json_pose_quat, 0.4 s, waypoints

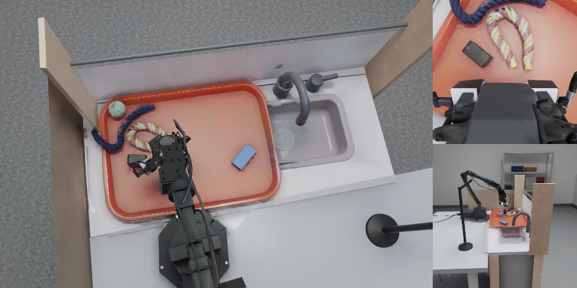R 194 61 167, 24 18 -95, 59 -81 -1, 41. Camera 0 1 947, 26 -7 -96, -7 -100 5
{"arm": {"position": [0.194, 0.061, 0.167], "rotation": [0.050, -0.940, -0.305, -0.142], "gripper": 0.041}}

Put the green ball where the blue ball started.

{"arm": {"position": [0.305, 0.148, 0.165], "rotation": [0.129, -0.875, -0.331, -0.329], "gripper": 0.042}}
